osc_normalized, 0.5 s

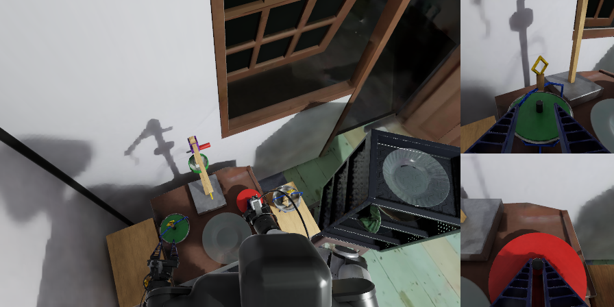R 442 -32 84, 83 30 -47, 34 -94 0, 15. L 258 332 153, 99 -10 -6, -10 -100 0, 47. Camera 48 59 1342, 46 -1 -89, -4 -100 -1

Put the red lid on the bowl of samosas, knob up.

[0.000, 0.000, 0.000, 0.000, 0.000, 0.000, 1.00, -0.007, 0.006, -0.001, -0.011, -0.087, -0.102, 0.08]
